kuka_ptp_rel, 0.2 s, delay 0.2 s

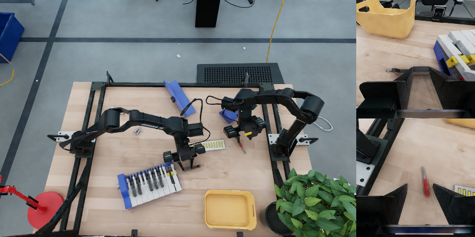R joints -35 98 50 -68 -19 -147, 50 -297 37, -50 -15 -85, -30 95 1, 54. L joints 6 137 98 -40 49 76, -83 -24 27, -74 -20 -65, -26 97 0, 34. Camera -293 -2 1013, 42 2 -91, 1 -100 -2

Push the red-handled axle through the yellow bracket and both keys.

R: GRIP(54.7)
L: PTP_REL {A1 -0.61, A2 -6.58, A3 -5.77, A4 5.05, A5 -1.38, A6 -8.23}
L: GRIP(23.3)
